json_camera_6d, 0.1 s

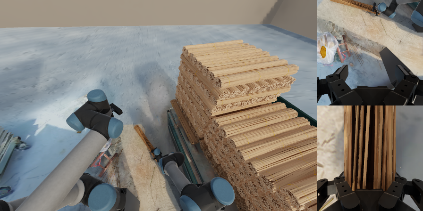R -19 704 1626, 0 58 82, 81 -47 34, 67. L -292 156 757, -1 71 71, 77 46 -44, 85. Camera 1697, 0 -69 -72
{"right": {"position": [-0.019, 0.704, 1.626], "rotation": [-0.583, -0.663, 0.469, 0.812, -0.475, 0.339], "gripper": 0.067}, "left": {"position": [-0.292, 0.156, 0.757], "rotation": [0.639, -0.538, 0.550, 0.769, 0.461, -0.443], "gripper": 0.085}}

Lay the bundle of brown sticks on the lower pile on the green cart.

{"right": {"position": [-0.018, 0.706, 1.624], "rotation": [-0.583, -0.663, 0.470, 0.813, -0.475, 0.338], "gripper": 0.027}, "left": {"position": [-0.292, 0.156, 0.757], "rotation": [0.639, -0.538, 0.550, 0.769, 0.461, -0.443], "gripper": 0.085}}
